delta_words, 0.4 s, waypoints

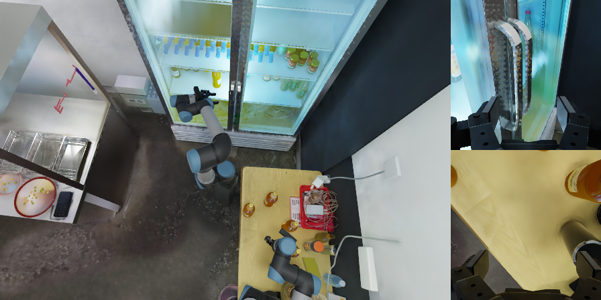R 271 1456 1, -2 100 -3, 76 0 -65, 85. L -66 1392 929, 89 34 30, 32 0 -95, 56. Camera 1695, 0 93 37, 100 0 0

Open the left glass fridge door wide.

R right 0 L right 46 down 18 away 17 tipaway 0
